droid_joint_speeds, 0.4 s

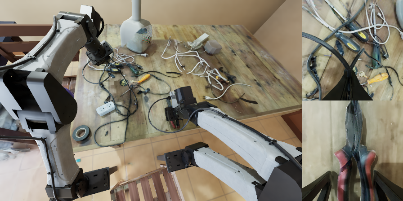R joints 5 68 27 -30 1 4, 225 -217 18, 34 0 -94, 0 -100 0, 64. L joints -14 131 128 -64 3 -43, 518 87 143, 37 -15 -92, 41 -86 31, 5. Camera 49 1 566, 43 -19 -88, -21 -97 11

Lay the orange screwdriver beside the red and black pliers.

[0.00, -0.22, 0.42, -0.66, 0.00, -0.02, 0.33, 0.00, 0.00, 0.00, 0.00, 0.00, 0.00, 1.00]
